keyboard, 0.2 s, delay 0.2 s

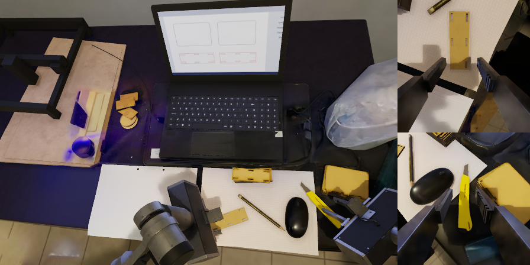R 212 742 129, -37 81 45, 77 0 63, 33. L -73 758 96, 25 97 8, 30 0 -95, 45. Camera 809, -14 90 42, 99 15 0

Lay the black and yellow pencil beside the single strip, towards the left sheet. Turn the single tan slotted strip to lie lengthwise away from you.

R> x1
